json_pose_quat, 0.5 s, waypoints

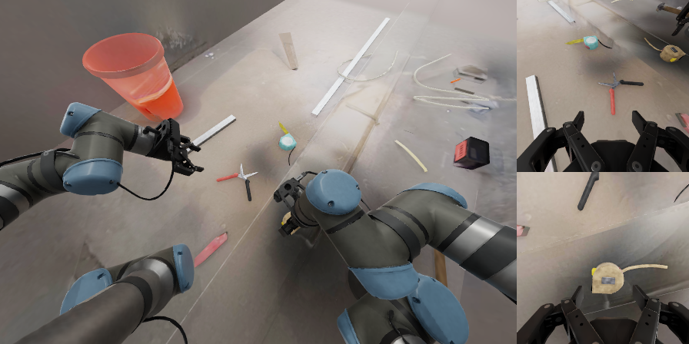R 195 -121 78, 0 0 -100, 64 -77 0, 87. L 403 226 130, 16 -55 -82, -96 -30 0, 87. Camera 123 1 620, 43 1 -90, 1 -100 -1
{"right": {"position": [0.195, -0.121, 0.078], "rotation": [0.000, -0.941, -0.339, 0.002], "gripper": 0.087}, "left": {"position": [0.403, 0.226, 0.130], "rotation": [0.179, 0.768, -0.566, 0.239], "gripper": 0.087}}

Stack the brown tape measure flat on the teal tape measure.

{"right": {"position": [0.195, -0.123, 0.023], "rotation": [0.000, -0.953, -0.304, 0.002], "gripper": 0.088}, "left": {"rotation": [0.178, 0.768, -0.566, 0.239], "gripper": 0.088}}
